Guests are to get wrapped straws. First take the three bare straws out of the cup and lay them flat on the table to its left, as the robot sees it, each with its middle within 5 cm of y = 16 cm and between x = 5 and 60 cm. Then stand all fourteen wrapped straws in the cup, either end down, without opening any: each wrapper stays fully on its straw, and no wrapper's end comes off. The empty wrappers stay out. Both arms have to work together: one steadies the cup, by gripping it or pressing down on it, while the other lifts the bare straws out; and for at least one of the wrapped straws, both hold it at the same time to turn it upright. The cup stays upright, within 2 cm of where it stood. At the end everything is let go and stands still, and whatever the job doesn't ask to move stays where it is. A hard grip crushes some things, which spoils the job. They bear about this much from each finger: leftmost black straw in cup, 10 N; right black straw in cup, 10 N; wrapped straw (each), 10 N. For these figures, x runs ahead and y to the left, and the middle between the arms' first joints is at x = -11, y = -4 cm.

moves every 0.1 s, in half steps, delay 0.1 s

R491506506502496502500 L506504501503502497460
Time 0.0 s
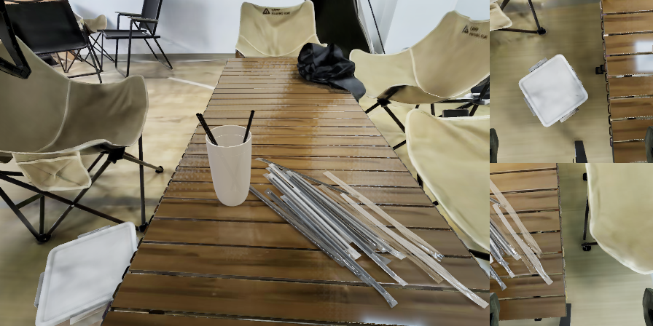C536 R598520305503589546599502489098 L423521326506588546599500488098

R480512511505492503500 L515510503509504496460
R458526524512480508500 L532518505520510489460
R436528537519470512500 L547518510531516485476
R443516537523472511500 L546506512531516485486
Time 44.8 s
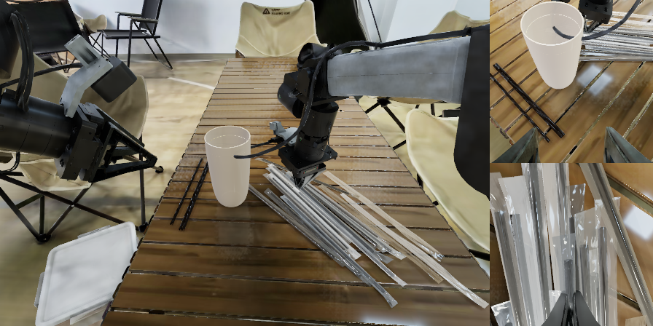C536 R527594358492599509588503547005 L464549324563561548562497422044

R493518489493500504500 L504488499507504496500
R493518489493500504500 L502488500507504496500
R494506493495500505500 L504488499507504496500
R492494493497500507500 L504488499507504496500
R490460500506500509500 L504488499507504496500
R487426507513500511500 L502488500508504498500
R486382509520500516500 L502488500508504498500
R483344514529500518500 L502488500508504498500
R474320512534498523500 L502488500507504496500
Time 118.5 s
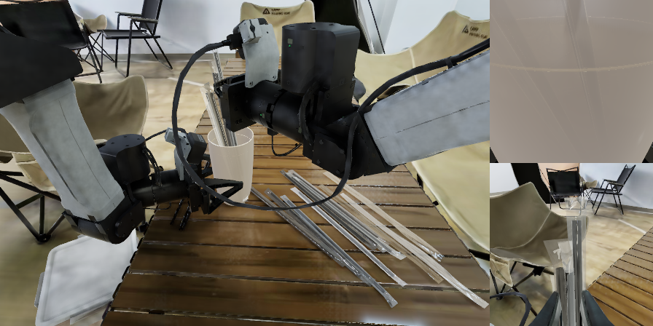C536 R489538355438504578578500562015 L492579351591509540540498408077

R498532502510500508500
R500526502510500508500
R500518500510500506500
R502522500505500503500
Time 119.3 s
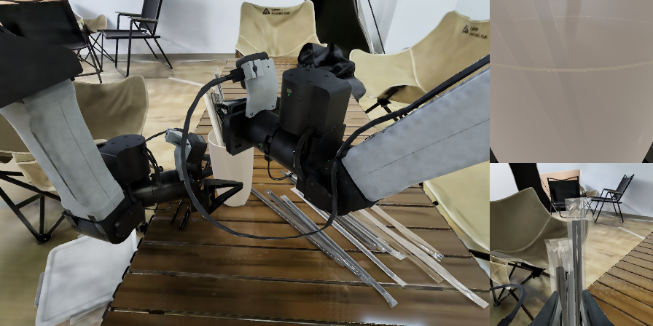C536 R488545356438498578578500562018 L492579351591509540540498408077

R502516500500500498505
R502506500
hold
hold
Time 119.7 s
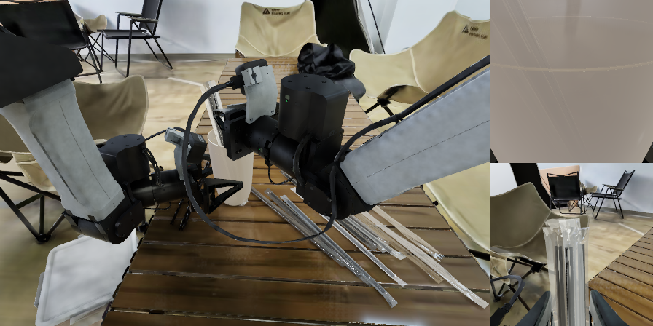C536 R488547356438499578578500562027 L492579351591508540540498408077

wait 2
R510490488
R520482477
R534466458
R545442445
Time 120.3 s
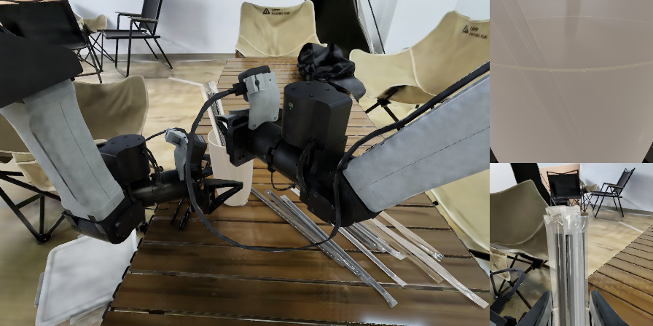C536 R490550354438501578578500562027 L492579351591509540540498408077

R550422438
R561416450507500505521
R573428461507500505521
R556456477505500503512
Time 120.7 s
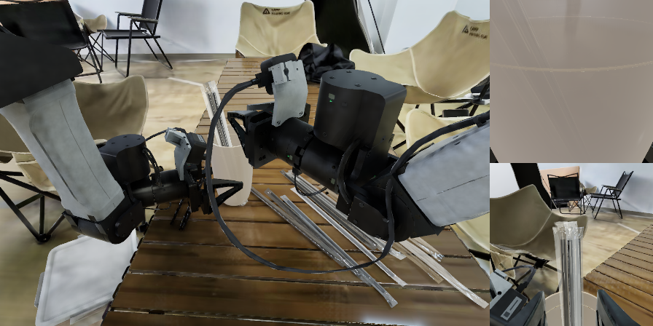C536 R497542344438499578578500562041 L492579351591509540540498408077

R554490515495500495500
R544508541488500490500
R538510543488498490500
R531506538478500484500
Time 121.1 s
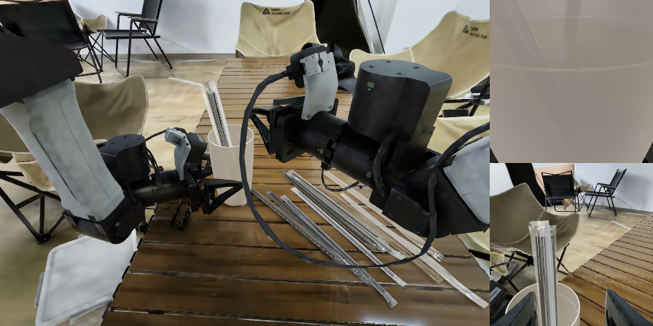C536 R507542347440502580580500560047 L492579351591509540540498408077

R523508528471498478500
R523514521461498470500
R533508519456500467500
R538506516455502465500
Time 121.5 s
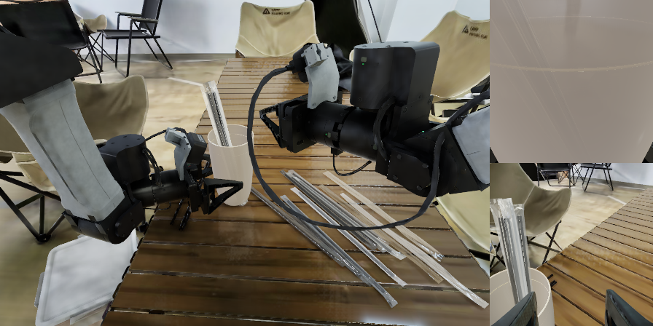C536 R511546353443520579581501558047 L492579351591509540540498408077

R539512510453502465500
R542522505451502464500
R546530502447502463500
R546536504446504461500
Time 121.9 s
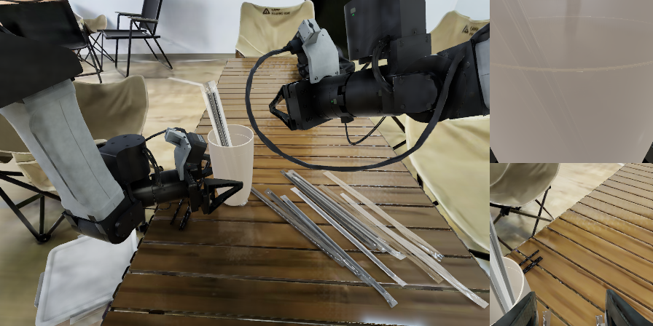C536 R515545357449543575583499556047 L492579351591509540540498408077

R548550502442504460500
R552558497439504458500
R556554494439506458500
R561550490442506460500
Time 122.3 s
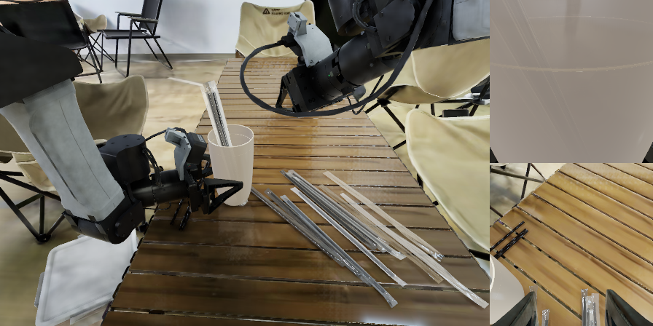C536 R519548362459566564584498555047 L492579351591509540540498408077

R562546486442506460500
R557568479442504462500
R552588474445504463500
R546586465450502470500
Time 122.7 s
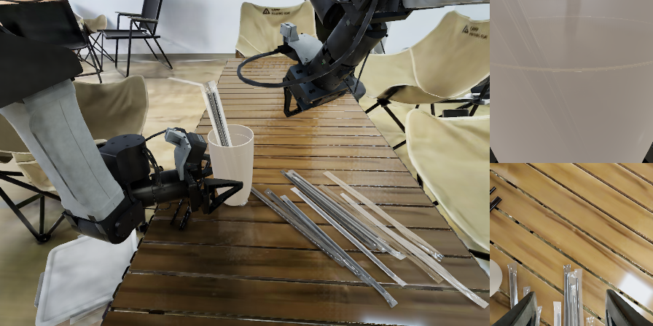C536 R524554367473583549585496553047 L492579351591509540540498408077

R537588463458502477500
R530580467466500483500
R525570474473500488500
R521558483477500491500
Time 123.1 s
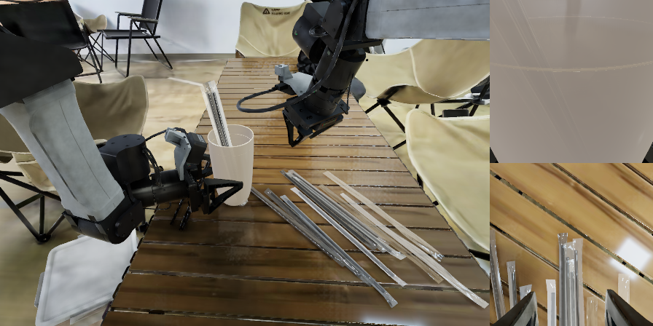C536 R527570364483593532585497553047 L492579351591509540540498408077

R517548486482500492500
R514534489486500493500
R513524487489500494500
R511520487489500494500
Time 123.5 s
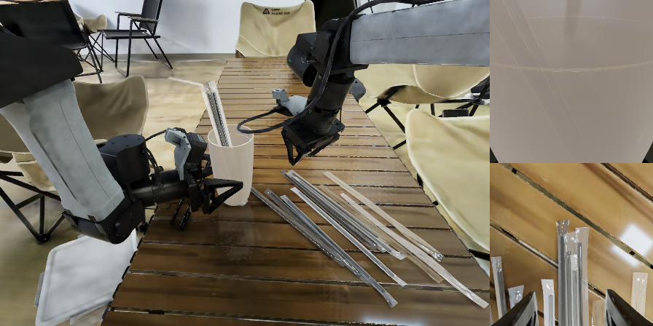C536 R527580363486596524585499553047 L492579351591509540540498408077

R510516488489498494500
R510516488489498494500
R510510488491498496500
R511508485491498496500
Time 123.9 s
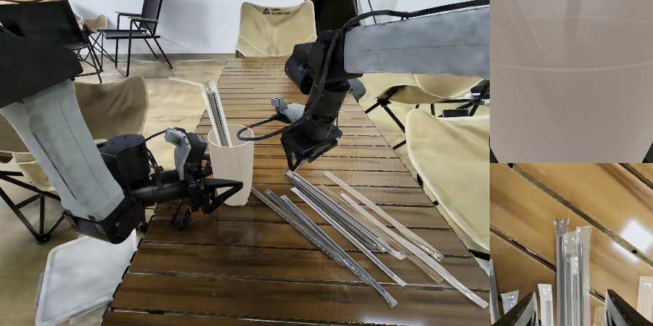C536 R527584363488597522585499553047 L492579351591509540540498408077

R509508486491498496500
R509512484489498496500
R509512484489500496500
R509506486491500496500
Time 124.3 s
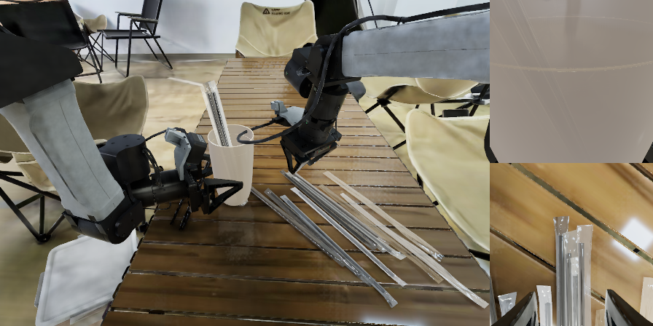C536 R527585363488597520585499553047 L492579351591509540540498408077

R509498486493500497500
R510494488493500497500
R510494488493500497500
R510494488493500497500
R510494488493500497500
R511494487493500497500
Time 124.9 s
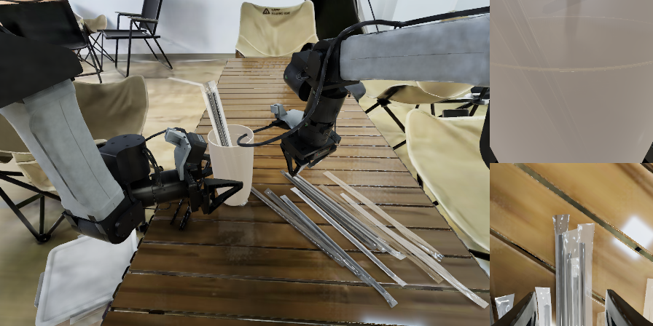C536 R528586362489597520585499553047 L492579351591509540540498408077

R508494490493500497500
R506496490
R505496493
R505500493
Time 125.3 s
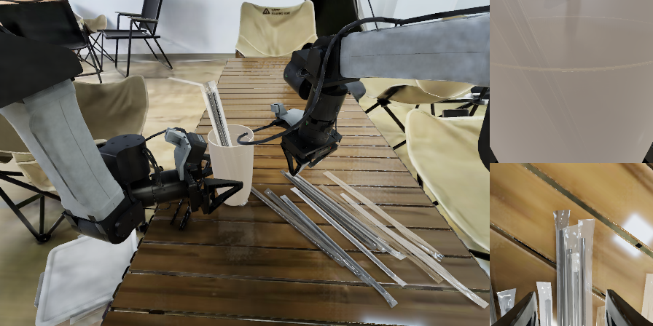C536 R528586362489598518585499553047 L492579351591509540540498408077

R505500493
R503500493
R503498495
R503500495
R503498495
R503500495
R503500495
R503500495
R503500495
R503500495
R503500495
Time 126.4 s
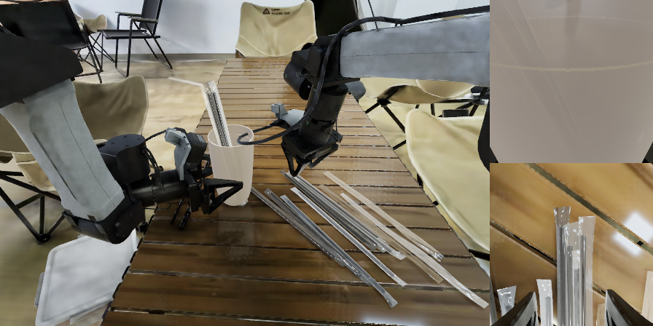C536 R528586361490598517585500553047 L492579351591509540540498408077

hold
hold
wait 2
R504506499500500498495
R506514501499502496495
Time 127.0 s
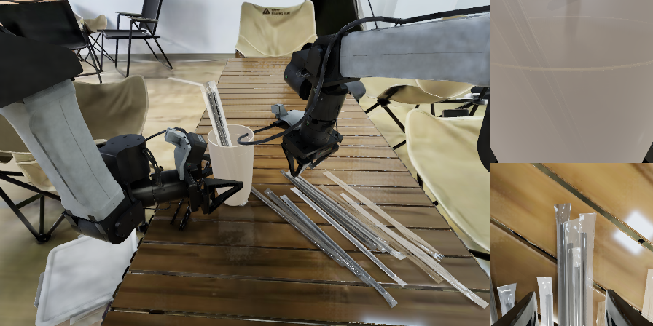C536 R528586361490598517584500553046 L492579351591509540540498408077

R510530498496504493495
R512544497494506491495
R512544497492506493495
R507540496493506495495
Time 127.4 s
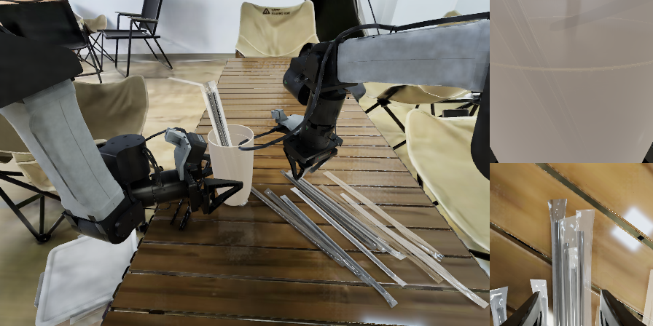C536 R529589361493599515585498553039 L492579351591509540540498408077

R505530497495506497495
R504520499497504497495
R504518499
R503520497498504498500
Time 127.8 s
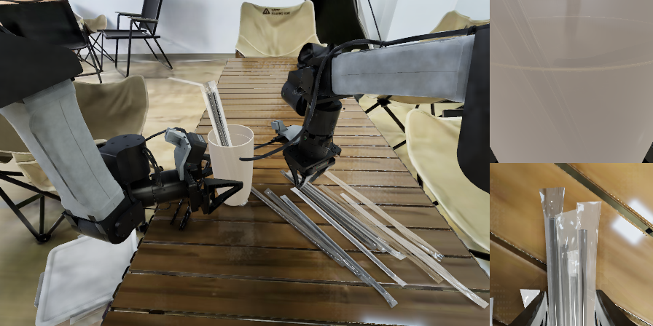C536 R530594360495599511585498553033 L492579351591509540540498408077

R503518497
R502516498
R502516498
R503514497498504498495
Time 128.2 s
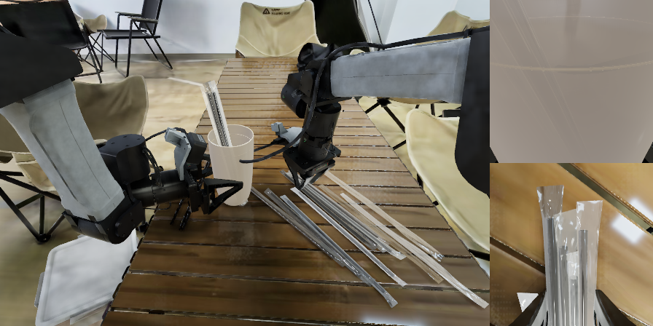C536 R530595360495599511585498553032 L492579351591509540540498408077

R503514497498504498495
R502514498498504498495
R502510498498504498495
R502510498498504498495
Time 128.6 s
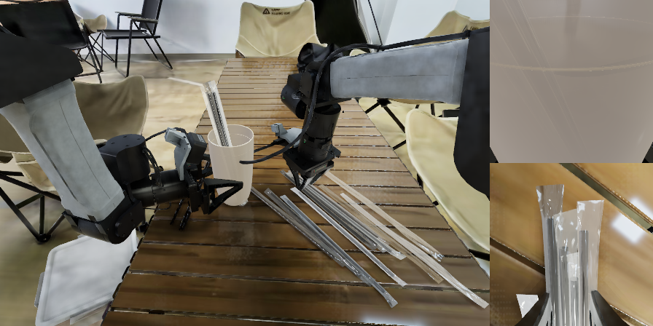C536 R530596360495599511585498553026 L492579351591509540540498408077

R504510499498504498495
R503510497498504498495
R503510497498504498495
R503510497498504498495
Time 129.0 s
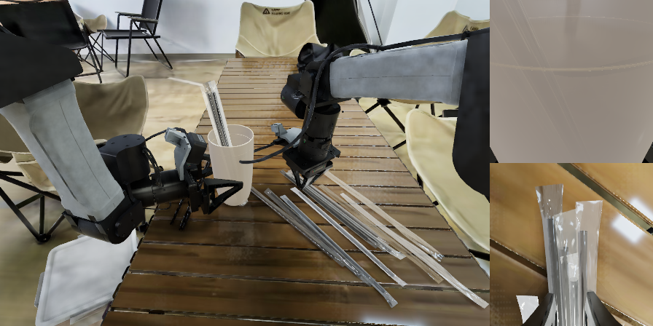C536 R530596360495599511585498553021 L492579351591509540540498408077

R503510497498504498509
R503510497
R503504497
R502500500500504500500
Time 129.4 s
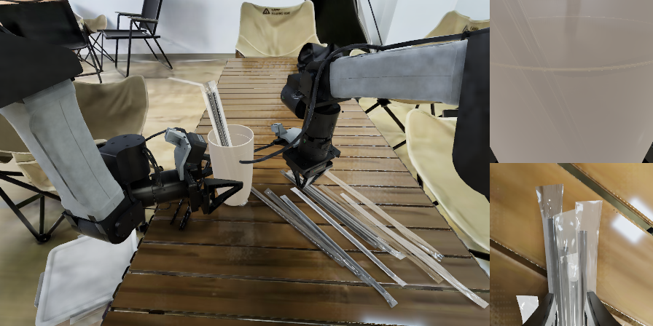C536 R530596360495599511585498553021 L492579351591509540540498408077

hold
hold
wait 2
R500488502502502502500
R501474504504502501500
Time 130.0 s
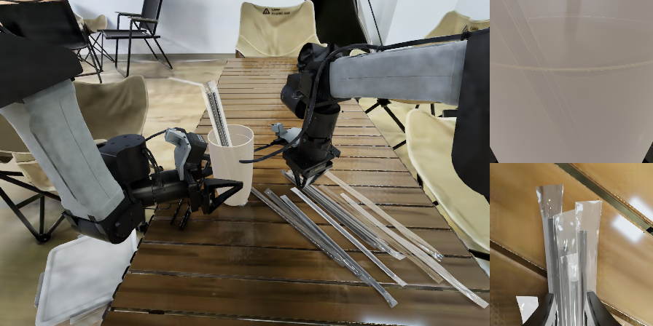C536 R530596360495599511585498552021 L492579351591509540540498408077

R498440509513502503500
R495406513520500508500
R493364516527500512500
R490328521536500515500
